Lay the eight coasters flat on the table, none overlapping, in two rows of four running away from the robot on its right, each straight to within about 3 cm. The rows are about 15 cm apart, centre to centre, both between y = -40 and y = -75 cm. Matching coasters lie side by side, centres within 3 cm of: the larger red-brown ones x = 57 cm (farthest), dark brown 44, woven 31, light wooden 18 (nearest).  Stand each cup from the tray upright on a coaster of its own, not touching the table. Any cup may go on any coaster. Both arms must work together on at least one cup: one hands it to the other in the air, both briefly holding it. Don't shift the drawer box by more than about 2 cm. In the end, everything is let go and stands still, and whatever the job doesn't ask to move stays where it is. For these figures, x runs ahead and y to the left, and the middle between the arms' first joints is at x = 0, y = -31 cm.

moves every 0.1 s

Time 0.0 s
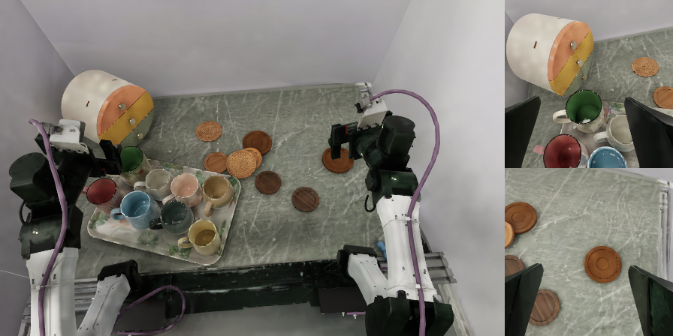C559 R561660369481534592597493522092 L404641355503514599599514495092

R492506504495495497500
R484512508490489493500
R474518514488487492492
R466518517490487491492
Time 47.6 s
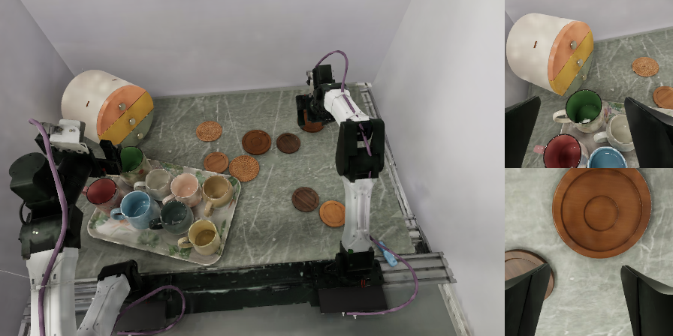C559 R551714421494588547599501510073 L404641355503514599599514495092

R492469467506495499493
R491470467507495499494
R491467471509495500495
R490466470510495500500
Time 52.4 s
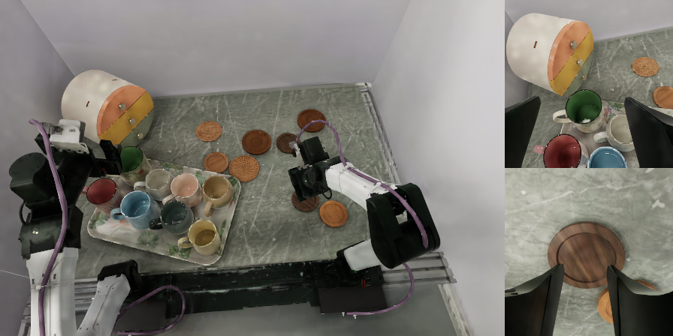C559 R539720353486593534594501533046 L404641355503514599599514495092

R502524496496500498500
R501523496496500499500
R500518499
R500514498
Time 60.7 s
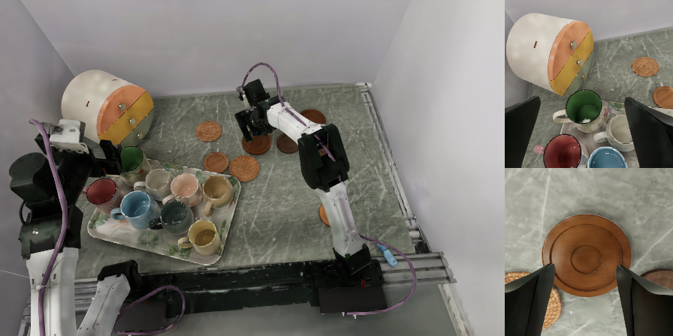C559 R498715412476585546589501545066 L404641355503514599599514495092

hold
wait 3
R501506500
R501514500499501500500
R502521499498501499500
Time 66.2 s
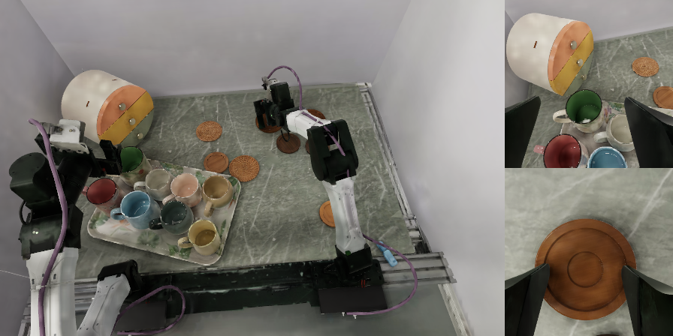C559 R513720436473562574594501533077 L404641355503514599599514495092

R513532466486500496500
R513531467485501495500
R512530468484501495500
R511519471487501496500
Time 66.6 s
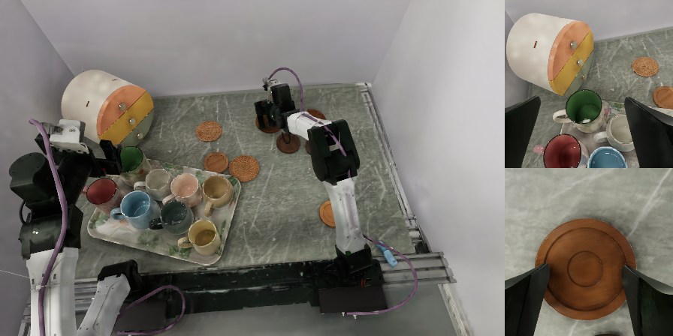C559 R513720436473560575594501533077 L404641355503514599599514495092

R510508474489501497500
R509498477491501497500
R507488481493501498500
R504474484494499498500
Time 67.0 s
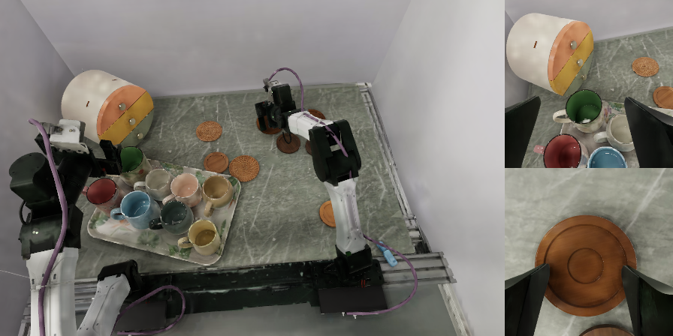C559 R514720433474564573594501533078 L404641355503514599599514495092

R502459487495498498500
R490454482494497498500
R477449480495496498500
R467446478497495499500
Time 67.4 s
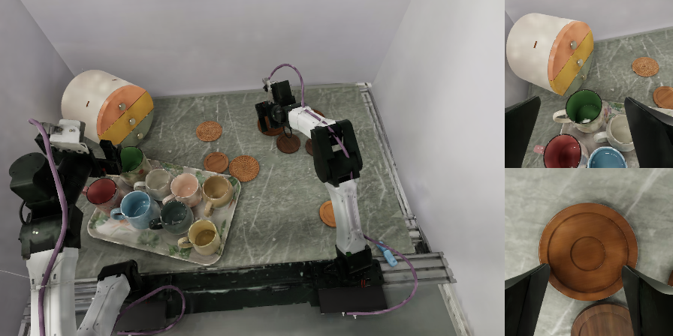C559 R514718428476572565594501534078 L404641355503514599599514495092

R456449475498493500486
R451455472498493500486
R453460471498494500490
R468464480
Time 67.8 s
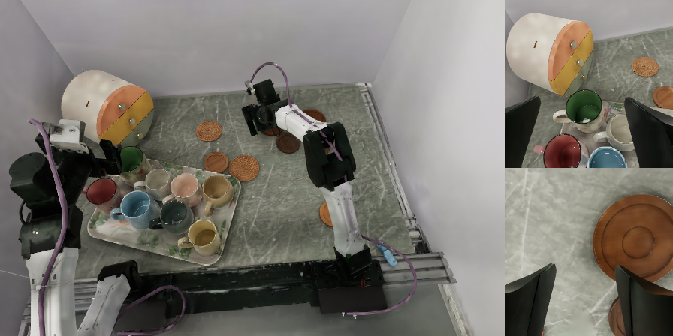C559 R501715419472577557590501543064 L404641355503514599599514495092

R470465481500499500490
R469466482499499500490
R461466479499498500493
R466469483
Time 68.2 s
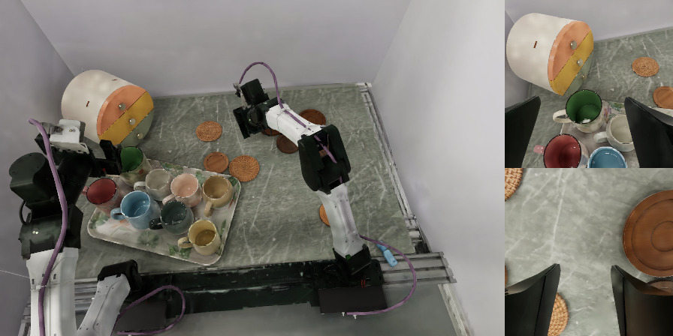C559 R493711414471580553589501546054 L404641355503514599599514495092

R465479479498498500490
R467488475495498499490
R465488475495498499492
R461495474494497498491
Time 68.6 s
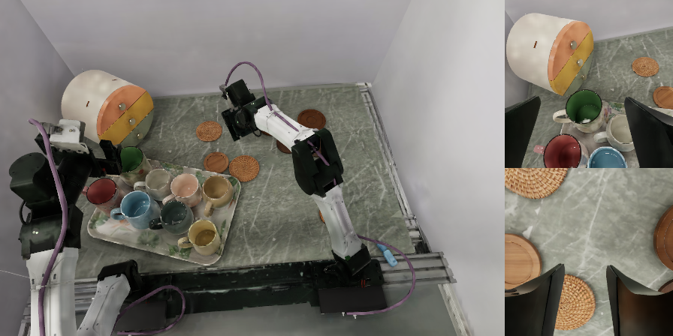C559 R483708407469581549586502550044 L404641355503514599599514495092

R462504471492497497492
R468507474492498497494
R478505478493499497500
R486505484495500498500
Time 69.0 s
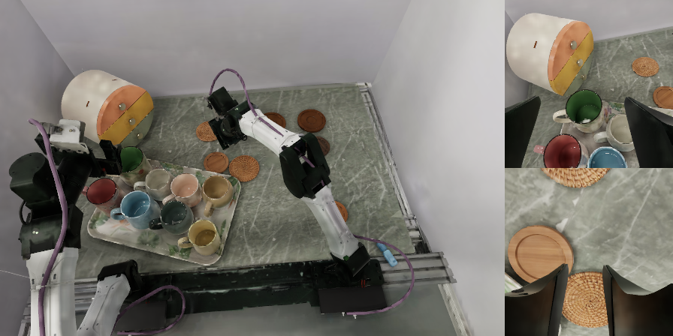C559 R474712400470586541584503554037 L404641355503514599599514495092

R489502489497500499500
R489502492498500500500
R488502493498500500500
R487501493
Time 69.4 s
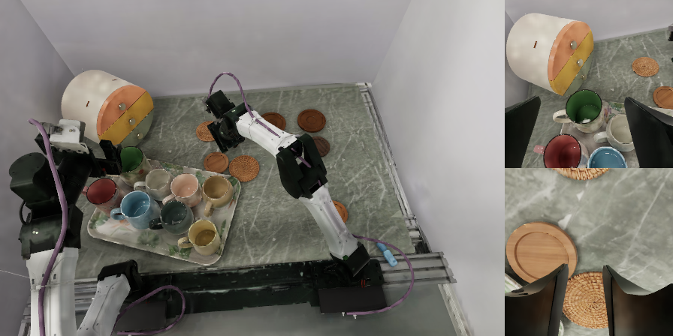C559 R473715399471588538584503555037 L404641355503514599599514495092

R487500493498499501500
R488500492
R487499493499499501500
R488498493
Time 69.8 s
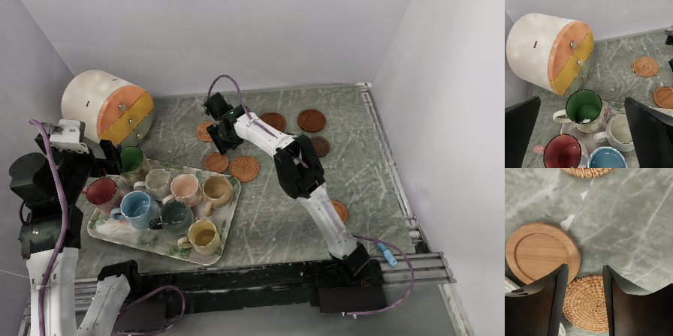C559 R472718398472589537583503555037 L404641355503514599599514495092

R488496494
R489494494
R490492496
R491492496
R491492496
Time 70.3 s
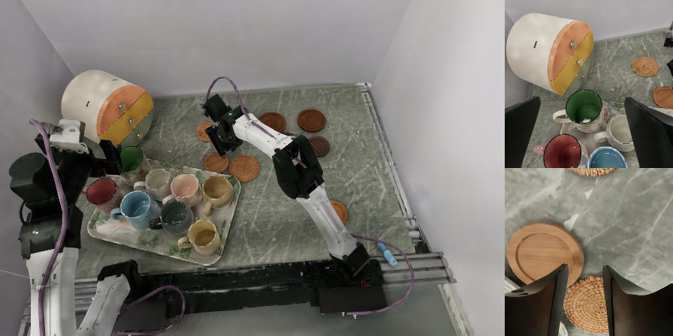C559 R471718397472589537583503555037 L404641355503514599599514495092

R492492496
R494493498
R497495499
R500496501
